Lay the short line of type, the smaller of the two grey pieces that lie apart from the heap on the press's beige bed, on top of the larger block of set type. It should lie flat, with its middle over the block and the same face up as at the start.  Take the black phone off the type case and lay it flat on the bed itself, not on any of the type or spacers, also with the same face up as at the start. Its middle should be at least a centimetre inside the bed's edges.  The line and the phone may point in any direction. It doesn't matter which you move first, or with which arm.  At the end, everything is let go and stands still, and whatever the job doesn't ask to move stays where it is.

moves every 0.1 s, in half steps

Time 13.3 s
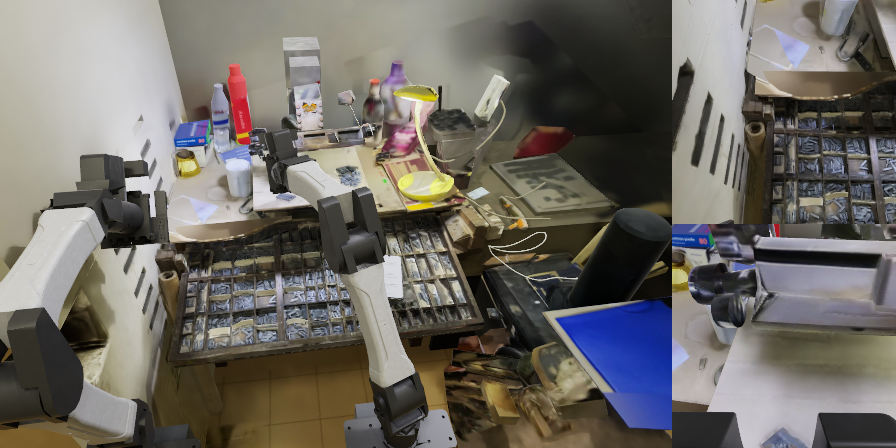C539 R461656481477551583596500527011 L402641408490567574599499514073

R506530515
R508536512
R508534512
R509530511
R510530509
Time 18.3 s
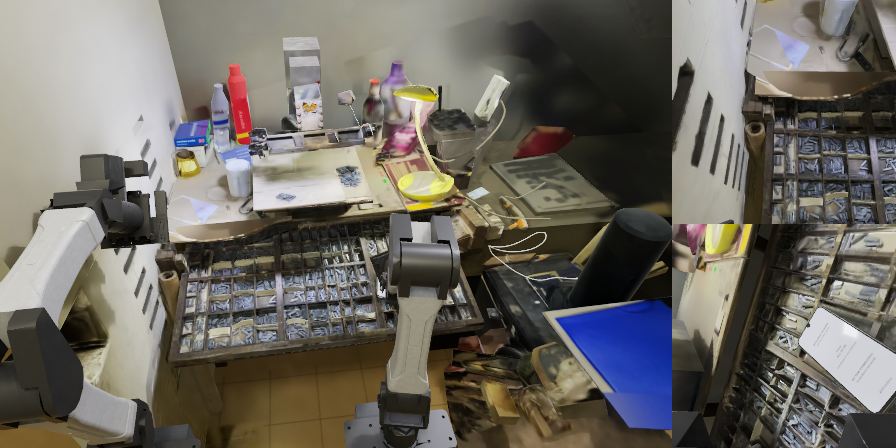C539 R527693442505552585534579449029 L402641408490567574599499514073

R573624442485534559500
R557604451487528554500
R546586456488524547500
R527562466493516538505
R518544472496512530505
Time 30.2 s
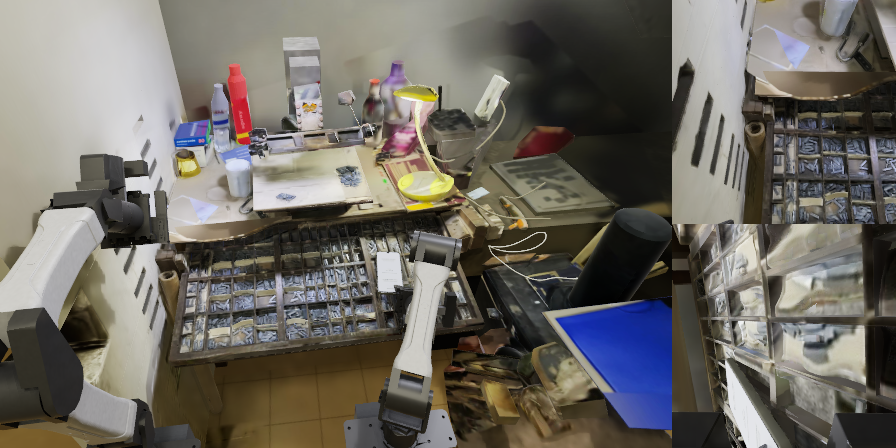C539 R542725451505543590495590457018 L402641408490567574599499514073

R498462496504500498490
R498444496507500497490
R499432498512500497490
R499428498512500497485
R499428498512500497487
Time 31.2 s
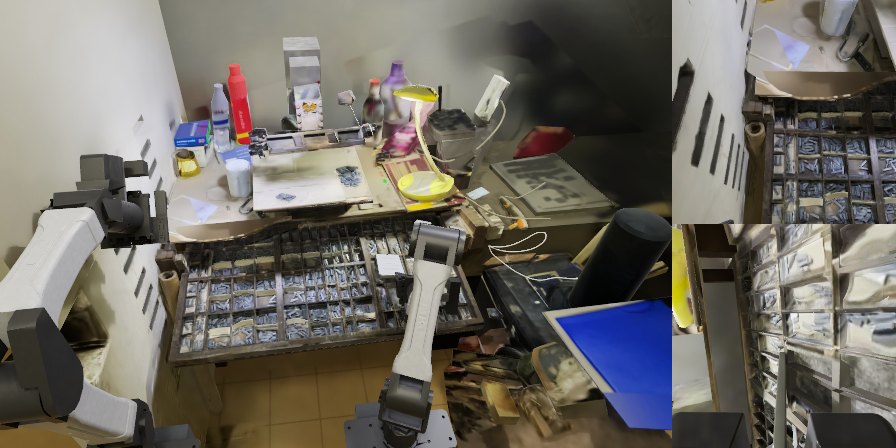C539 R542709451505538592497593462007 L402641408490567574599499514073

R501470502508500499494
R502470504508500499494
R502470504508500499494
R502470504510500498494
R502470505510500498494
R502474505508500499494
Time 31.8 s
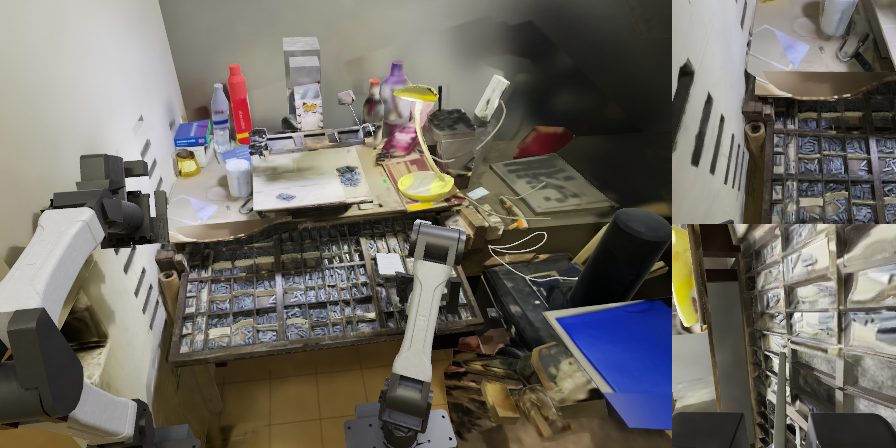C539 R542707450506537593497593463007 L402641408490567574599499514073

R502480505505500498494
R502490504
hold
hold
hold
R499490494503500501494
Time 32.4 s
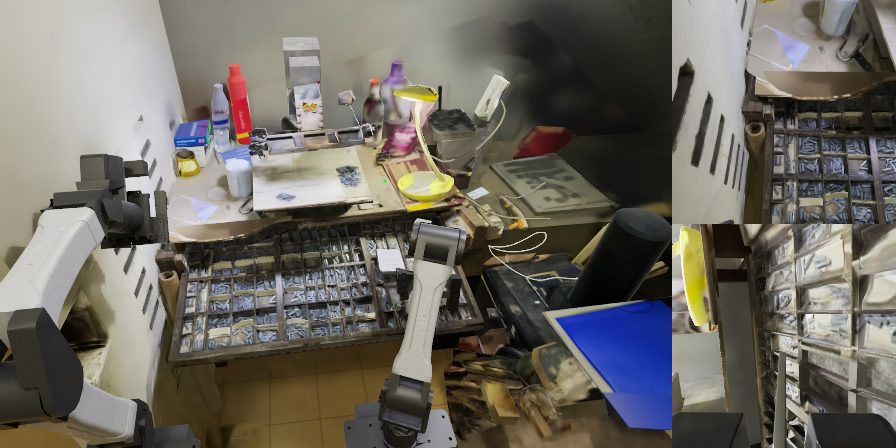C539 R542705451506534594498594466007 L402641408490567574599499514073

R497478488504498500494
R494450476509494500494
R493426468513490501494
R486398458521484502494
R489386450523482503494
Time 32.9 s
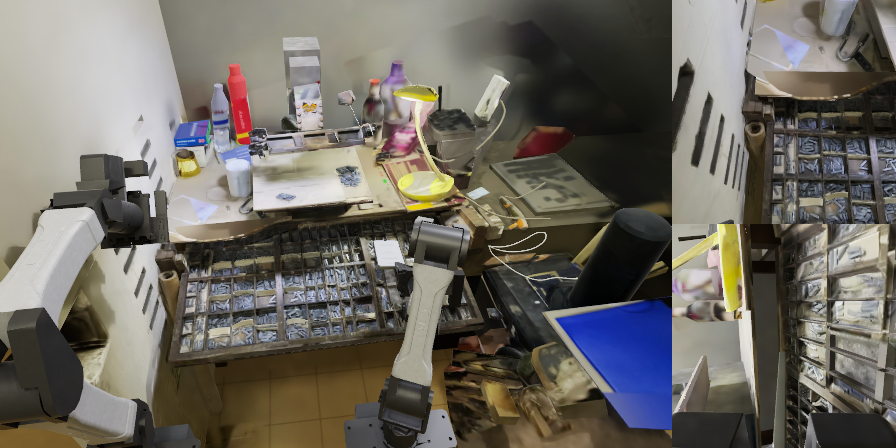C539 R539692445502527596500596473007 L402641408490567574599499514073

R482382449523480503494
R472382451523478503494
R455386459522472505494
R445392465517470508494
R430402481513466510494
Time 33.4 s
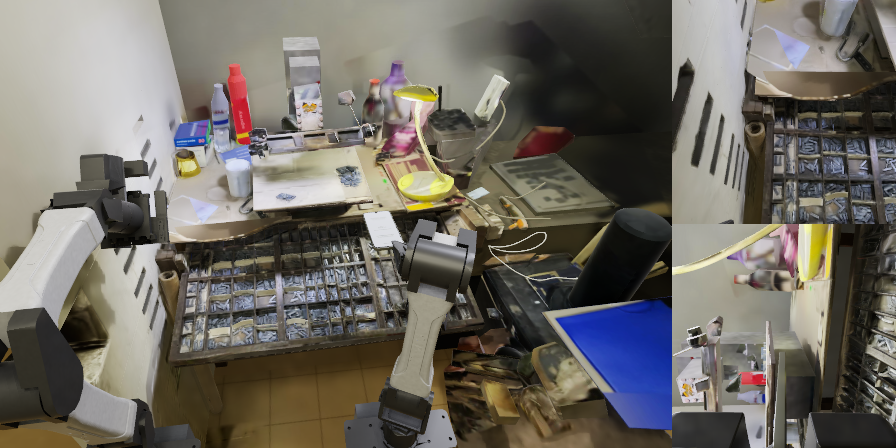C539 R533666437488509599504600492007 L402641408490567574599499514073

R418404493513464510494
R412426515509466511494
R420438536509470509494
R434442549510476507494
R447458563507482506494
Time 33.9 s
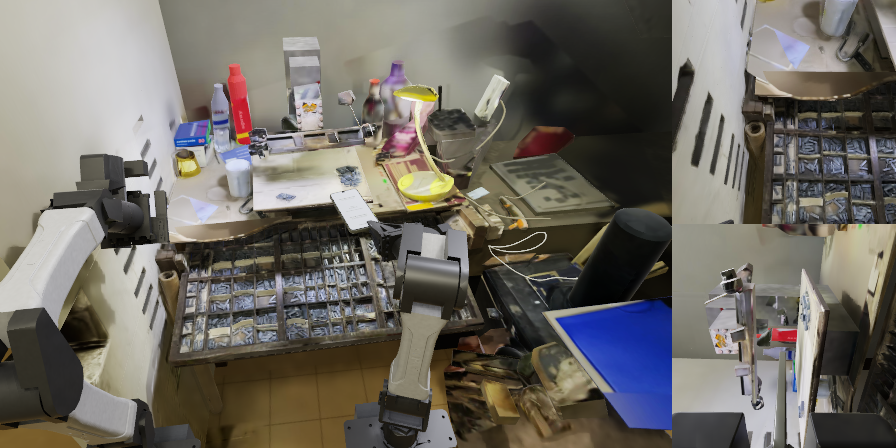C539 R517652440469500595502600500007 L402641408490567574599499514073

R450480575502484505494
R458502578497488508494
R463520580494492507494
R466524585494494507494
R476520579495498504494
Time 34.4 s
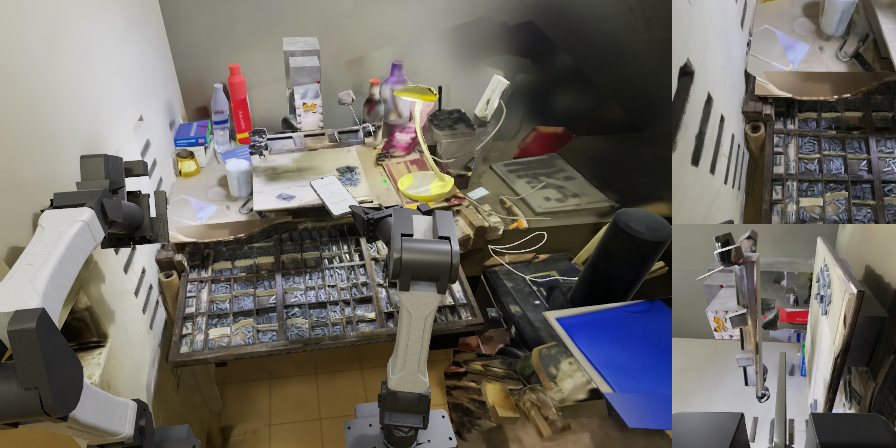C539 R507651453459498591501600503007 L402641408490567574599499514073

R476520583495498504494
R475520588495498504494
R477522582495500504494
R480530572495500504494
R481532565495500504494
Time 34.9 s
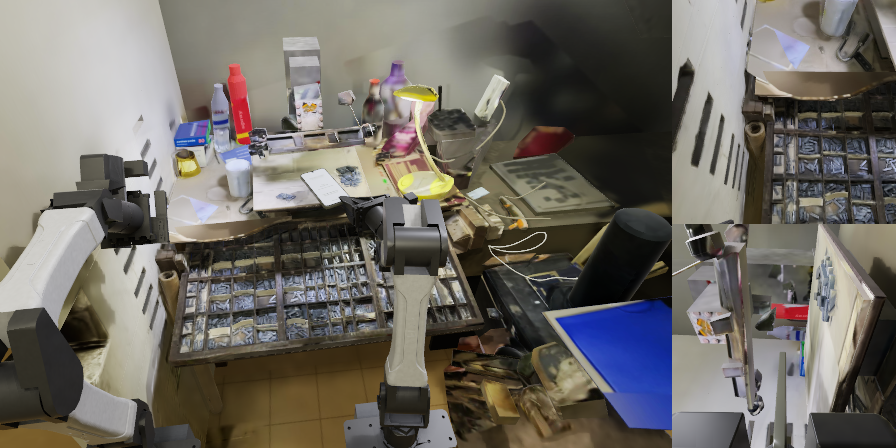C539 R501654465456498590501600503007 L402641408490567574599499514073

R484534562495500504494
R491528548495502504494
R496532535495502504494
R501534528495504504494
R502536525495504504494
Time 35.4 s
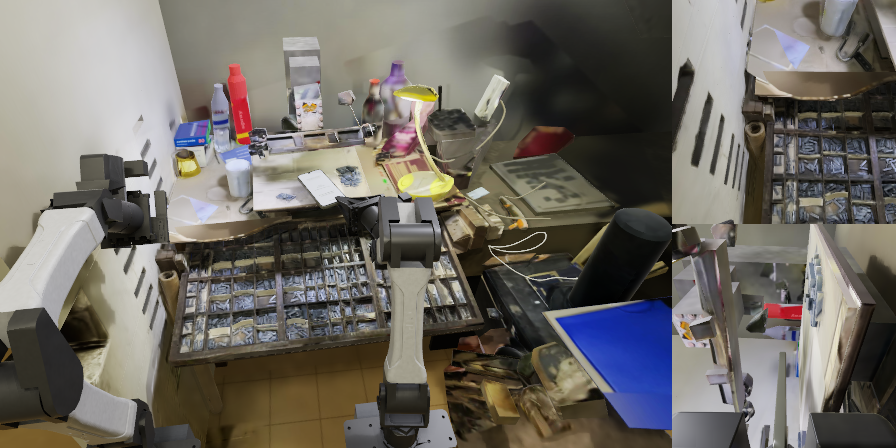C539 R499658470455498589501600503007 L402641408490567574599499514073

R502536523495502504494
R501526522495502504494
R503526521
R502526519
R502530519
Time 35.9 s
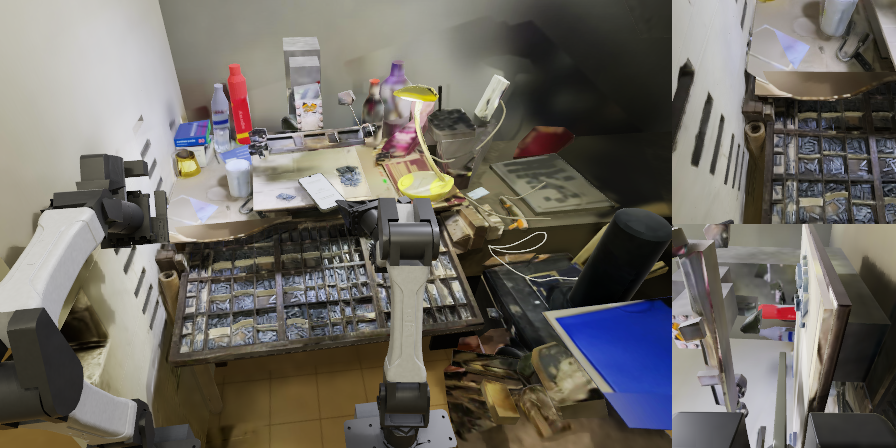C539 R499661470455498589501600502007 L402641408490567574599499514073

R502530519
R502526519495502504494
R502520519
R502516519
R502516519
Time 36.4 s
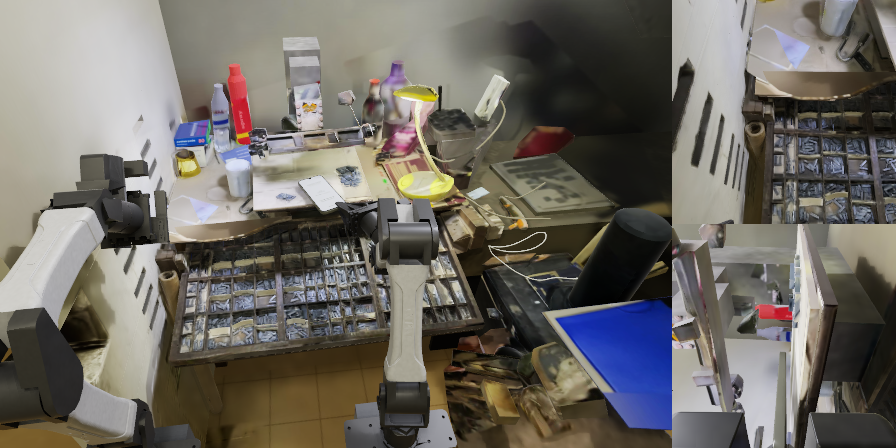C539 R499662471455499590501600502007 L402641408490567574599499514073

R502516519497502503540
R502514514497502503540
R501508508499502503538
R499514503496500500516
R500522500493500499500
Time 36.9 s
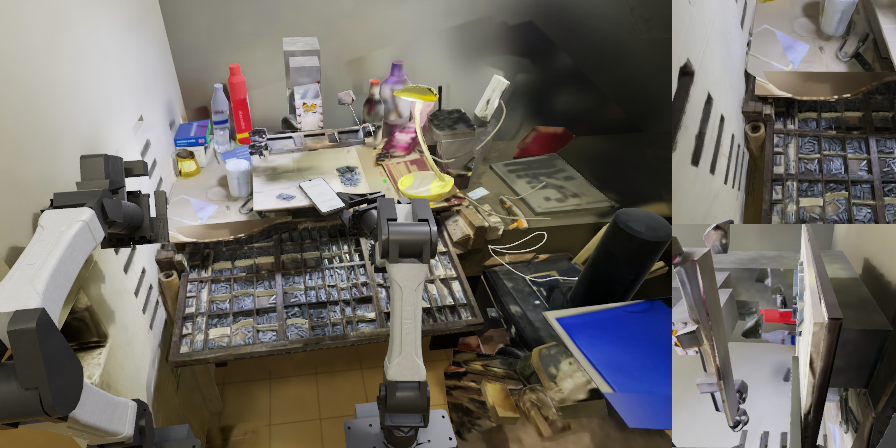C539 R499662473456497590498600503053 L402641408490567574599499514073

R499520498
R499514498
R499510498
R499508498
R499506498
